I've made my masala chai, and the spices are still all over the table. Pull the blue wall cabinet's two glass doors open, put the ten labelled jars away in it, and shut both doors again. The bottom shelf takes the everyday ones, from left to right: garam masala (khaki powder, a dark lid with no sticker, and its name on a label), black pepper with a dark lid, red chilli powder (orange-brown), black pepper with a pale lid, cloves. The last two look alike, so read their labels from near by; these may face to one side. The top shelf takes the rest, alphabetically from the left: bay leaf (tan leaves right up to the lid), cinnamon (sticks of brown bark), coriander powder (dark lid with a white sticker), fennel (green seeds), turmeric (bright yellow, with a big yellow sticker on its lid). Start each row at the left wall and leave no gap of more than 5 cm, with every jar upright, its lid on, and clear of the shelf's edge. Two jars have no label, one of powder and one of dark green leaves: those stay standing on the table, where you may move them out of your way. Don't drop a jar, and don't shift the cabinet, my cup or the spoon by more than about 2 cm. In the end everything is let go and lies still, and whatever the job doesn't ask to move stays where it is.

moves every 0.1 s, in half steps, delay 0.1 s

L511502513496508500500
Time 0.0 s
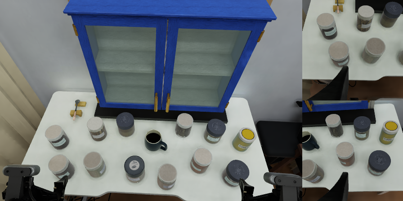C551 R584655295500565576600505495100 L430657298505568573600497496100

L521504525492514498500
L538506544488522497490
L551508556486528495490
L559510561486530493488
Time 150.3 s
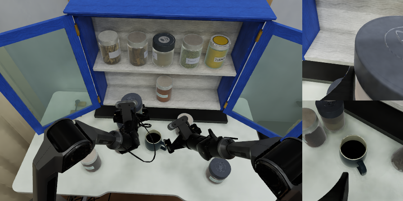C551 R527691353462572558583498556099 L483681383498536593599491505085

R413498516515484511500 L410524536497480514490
R410500512515484511500 L410526540495480512490
R410500506515482511500 L424530552495482512490
R410500502513484511500 L439530563494486510490
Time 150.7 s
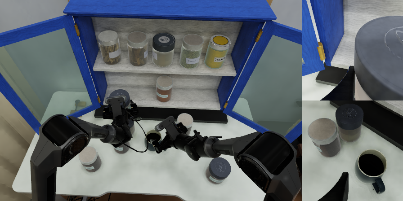C551 R513692354453567558577498564099 L469683390486536592599496516085

R412502500513484511500 L462532574496490508490
R410502496513484511500 L476532579496494506490
R412504492513484513500 L490532581496498506490
R413502490513484513500 L496532580494500506490
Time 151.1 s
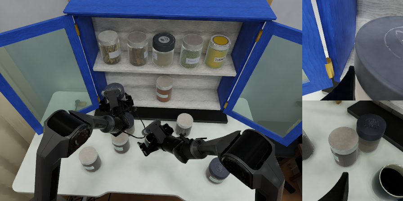C551 R499694352445562556570498571099 L465685403481536591598497521085

R415504486511484513500 L498532572494502504490
R415504482511484513500 L497532566494500504490
R417504476511484513500 L495534554
R419504472511484513500 L496536548
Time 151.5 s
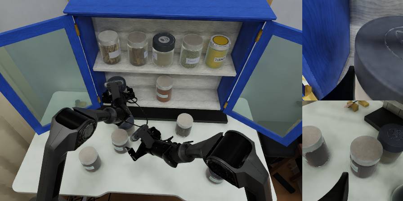C551 R486697349437556553563499577099 L466687414482536591598498520085

R420506468511484515500 L496536540
R420506466509484516500 L496536538
R422506464509484516500 L493530524
R422506464509484516500 L493524512
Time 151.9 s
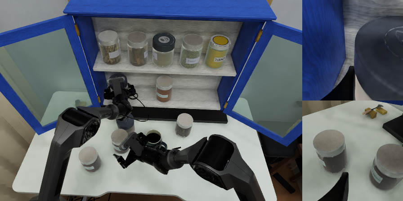C551 R473700342429550549556500583099 L466690420481537591598499520085

R447500477507490512500 L492520504
R451500478507490512500 L494520502
R453498480507492512500 L492520502
R453500480507492512500 L492520500
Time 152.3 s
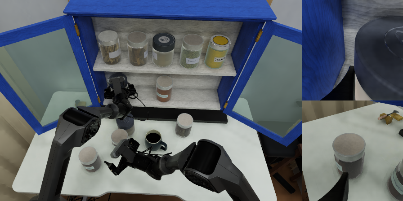C551 R465702338424546545551500586099 L466690421481537591598499520085

R465496486506494510500 L494516500
R471494489504494510500 L496510500
R474494491504496510500 L498508500
R474494491504496510500 L498508498
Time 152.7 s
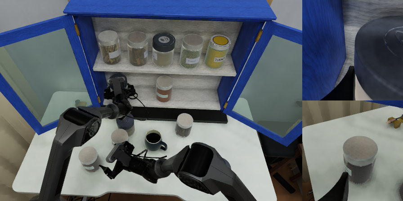C551 R461703335421543543548500588099 L466691421481537591598500520085

R474494491504496510500 L498508498
R478494493504496508500 L500508498
R478494495504496508500 L500508498
R478494493504496508500 L500506498
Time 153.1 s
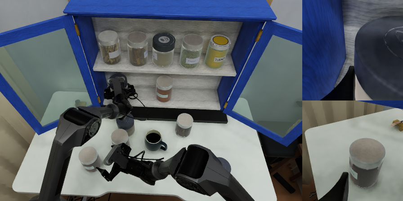C551 R458704333419541542546500589099 L466691421481537591598500520085

R480492493504498508500 L500506498
R484492497502498508500 L500506498
R490490500502500506500 L500506498
R492490504502500506500 L500506498
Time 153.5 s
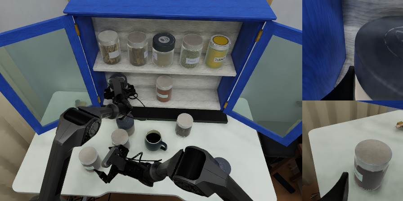C551 R456704332418540540544500590099 L466691421481537591598500520085

R494490504 L500506498
R494490504502500506500 L500506498
R494490504 L500504500
R496492504 L500504500
R498494502 L500504498
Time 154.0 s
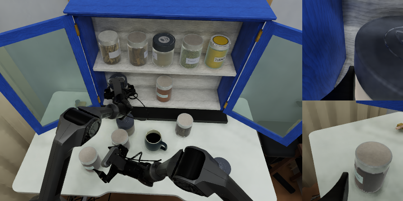C551 R455703332417538541544501590099 L466691421481537591598500520085

L500504500
L500504500
L500504500
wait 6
R486516507 L500502498500500500516
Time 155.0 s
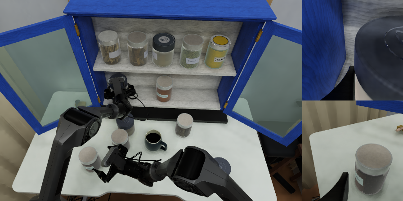C551 R455703332417538541544501590099 L466691421481537591598500520085

R473530513 L500502498500500500516
R461546520 L500502498500500500513
R457554520 L500488500
R457560522 L509480488
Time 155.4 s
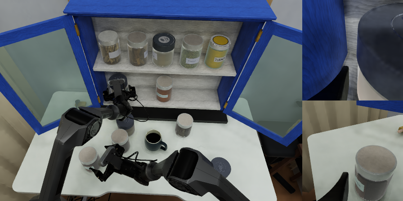C551 R449708335416535541544501590099 L465694420481539590598501521099

R457562522 L517482475504502498500
R457564520 L518480465
R457564520 L518476461506502500500
R459560520 L514472455506502502500
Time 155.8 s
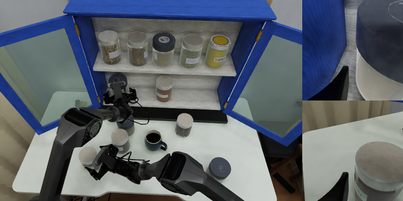C551 R441717339416535541544500590099 L467695415481541589598500521099

R461558518 L512470451508502502500
R469546514 L507468440508502502500
R476540509 L505466430508502502500
R486526505498500496493 L502458426506506498500
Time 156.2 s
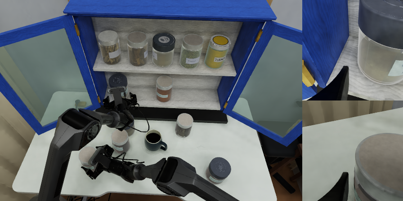C551 R435725342416536541544500590099 L467694405481541589598500521099

R494514500498500496493 L500450426504508494500
R500508498498500496460 L501436438501516484500
R500506498500500496461 L501426448499522478500
R500504498500500496475 L502422458493528472500
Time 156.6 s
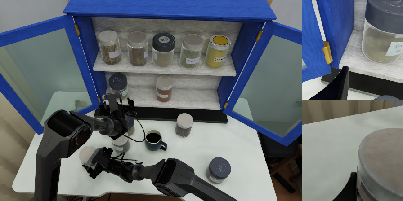C551 R435726342416536541544501590079 L467687393490543590599493515099

R500504498500500496476 L498422462489532471500
R500506498498500498490 L486428469485536479500
R500504498500500498490 L479436473483540487500
R502496498500500498490 L471446479484540503500
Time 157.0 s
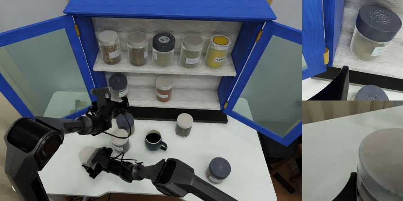C551 R434726342416537541544501590079 L464675389512550586598478499099

R502486498 L467452482487536515500
R502472498 L459452472489528525500
R502458498 L454444466491522526500
R500434500 L450438462493516530500
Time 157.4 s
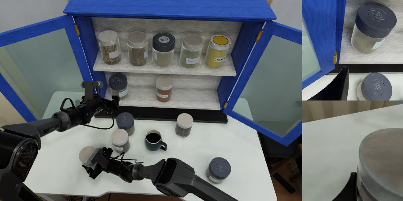C551 R436726341417540540544500590079 L457670384521560577598485486099

R496412502 L448438460494512534500
R492404504502500508490 L465454474499506526500
R490412506504500508490 L477468489503502516500
R492428506504500508490 L490476500504500508500
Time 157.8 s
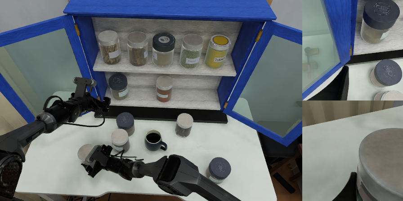C551 R435717341418540540544500590079 L450664379516566574598498481099

R496444504502502506490 L498480504504502504500
R496450504502502506490 L500480504506502502500
R496452504502500506490 L502478506506502502500
R494450506502500508490 L502478506506502502500
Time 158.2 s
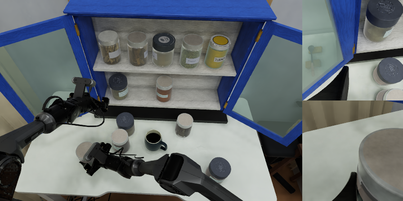C551 R436713341418541540544500590079 L450664379515566573598498481099

R494448506502500508490 L502482504506502502500
R494450506502500508490 L502488502
R494456506502500508490 L502494502
R494462506504500508490
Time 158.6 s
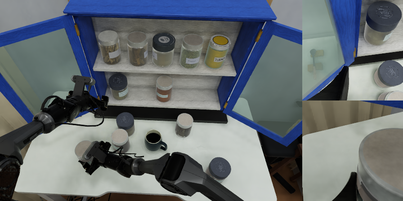C551 R435710341418541540544500590079 L450662379515565575598500481099

R496468504504500506490
R496468504504500506490
R496468506502502508490
R494466508502502508490
